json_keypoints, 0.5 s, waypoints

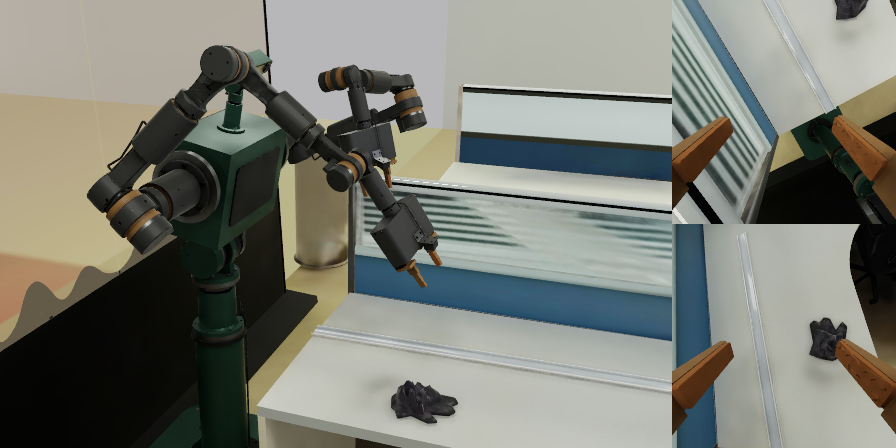R 606 -171 278, 53 12 -84, -16 -96 -24, 72. L 399 120 353, 27 -8 -96, -48 -87 -6, 72. Base. Camera 951 -1670 939, -33 88 -34, 94 35 0
{"right": {"points": [542.7, -185.8, 378.6, 613.4, -127.5, 288.6, 598.3, -215.5, 266.7]}, "left": {"points": [366.6, 130.3, 467.7, 376.6, 80.1, 349.8, 420.9, 160.5, 355.2]}, "base": [0.0, 0.0, 0.000]}

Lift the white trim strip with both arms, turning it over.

{"right": {"points": [616.3, -40.9, 279.9, 650.0, -0.1, 162.8, 653.8, -91.7, 168.0]}, "left": {"points": [352.9, 28.8, 331.5, 360.0, -19.2, 212.6, 383.5, 69.7, 213.6]}, "base": [-0.2, 0.1, 0.000]}
